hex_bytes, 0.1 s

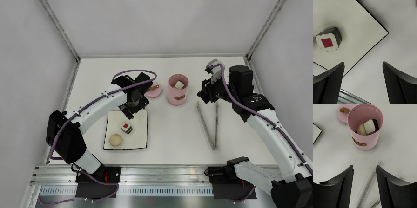R 182 606 410, -54 49 69, 79 0 62, 36. L -114 712 370, -18 94 28, 72 -7 69, 65. Camera 846, -2 87 50, 100 3 0

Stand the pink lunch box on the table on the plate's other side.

80080080080080080094F82E8967B67D18648683E2
